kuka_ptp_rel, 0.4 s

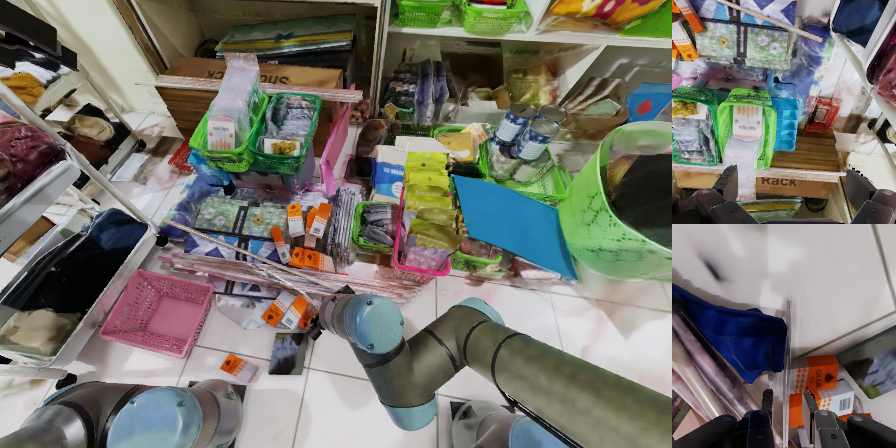R joints 125 -94 147 -168 -83 -15, 236 65 79, 26 34 -90, -80 60 0, 26. L joints 91 -110 87 -101 -91 1, 440 441 551, 55 0 -84, -1 100 0, 87. Camera 77 0 750, 51 6 -86, 7 -100 -3

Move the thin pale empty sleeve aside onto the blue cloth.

R: PTP_REL {A1 0.55, A2 1.55, A3 -0.92, A4 -1.15, A5 -0.18, A6 0.65}
R: GRIP(17.9)
